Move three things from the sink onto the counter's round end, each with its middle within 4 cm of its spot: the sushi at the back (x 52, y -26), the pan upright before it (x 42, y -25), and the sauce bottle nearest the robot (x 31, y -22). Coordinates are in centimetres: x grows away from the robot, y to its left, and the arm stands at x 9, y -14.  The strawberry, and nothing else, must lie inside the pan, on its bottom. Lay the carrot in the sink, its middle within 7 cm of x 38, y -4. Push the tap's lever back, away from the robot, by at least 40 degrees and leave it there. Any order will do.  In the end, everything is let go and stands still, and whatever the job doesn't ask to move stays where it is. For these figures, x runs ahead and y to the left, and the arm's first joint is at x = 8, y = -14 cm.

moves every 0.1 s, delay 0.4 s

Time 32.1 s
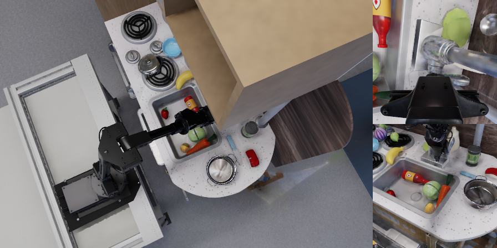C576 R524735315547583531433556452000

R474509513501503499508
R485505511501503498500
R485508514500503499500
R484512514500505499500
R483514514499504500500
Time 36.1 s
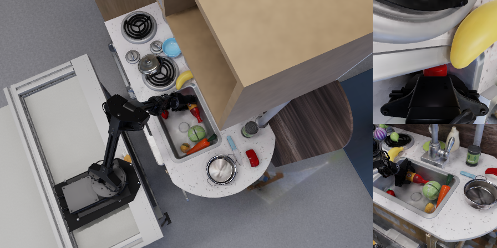C576 R500763334557579523429561464032

R494450499
R495468501
R497487502
R496498500
R496499499
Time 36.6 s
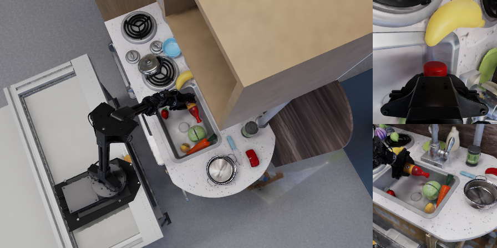C576 R499749331557580520428560465032

R496499499
R497498499
R498498500
R499498500
hold
hold
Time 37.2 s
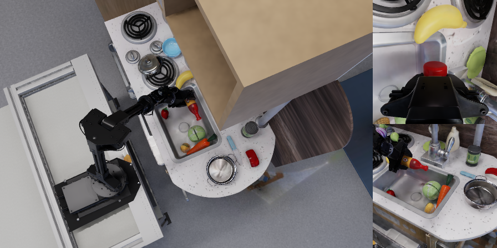C576 R498743332558579521429561466032

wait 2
R500500487500506504490
R501500473500512509490
R504498466500515510490
R507497464501516509490
R506498463501516509490
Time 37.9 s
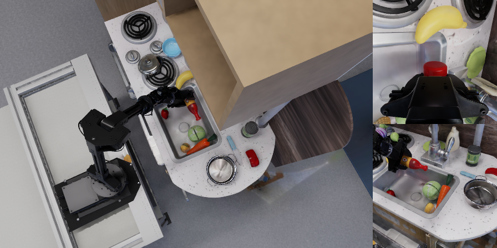C576 R497743331557580521428560466032

R505498463501517510490
R505498463500517510490
R505498464500516510490
R505499463500516510490
R505498463501517509490
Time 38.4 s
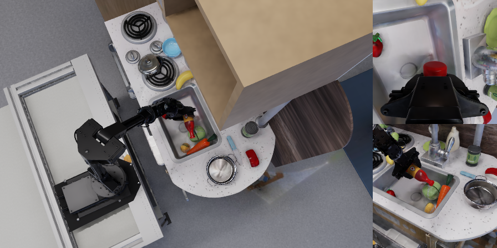C576 R497743315544589509412545485033

R505498462501517510490
R505498462500517510490
R505499462500517509490
R504499463500517510490
R505498465500516509490
